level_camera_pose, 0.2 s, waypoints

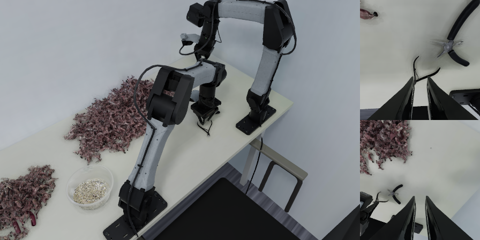R 89 631 951, -17 99 4, 36 2 93, 21. L 98 746 717, 1 100 2, 75 -2 66, 27. Camera 787, 0 72 69, 100 0 0
R522658488483599504536502593021 L524686429501600502575498566027

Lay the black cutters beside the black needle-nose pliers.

R522658488483599504537502593020 L519670421499600499575501566034
